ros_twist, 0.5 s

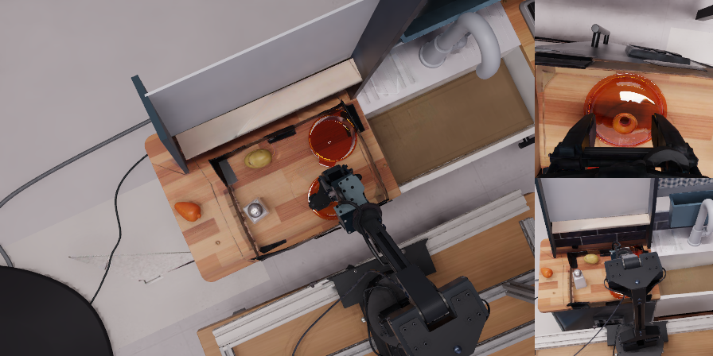R 218 31 30, 0 1 -100, -17 99 1, 52. Camera 222 154 1029, 6 -3 -100, -37 -93 0

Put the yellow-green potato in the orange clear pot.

twist: {linear: {x: 0.035, y: 0.040, z: 0.056}, angular: {x: -0.05, y: -0.02, z: 0.33}}
gripper: {position: 0.053}
